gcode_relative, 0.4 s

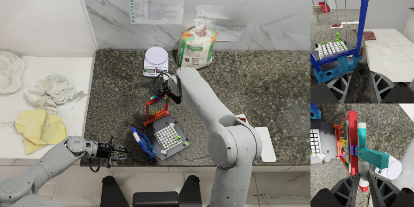R 573 -60 293, 38 20 -90, 80 42 43, 16. L 330 110 112, -3 -92 -38, -100 4 0, 19. Camera 8 12 1236, 47 -2 -88, -2 -100 2

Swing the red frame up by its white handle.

T1 G91 G1 X32.2 Y16.9 Z-3.2 A1.2 B-2.0 C0.2 S0.0
T2 G91 G1 X0.0 Y0.0 Z0.0 A0.0 B0.0 C0.0 S18.9
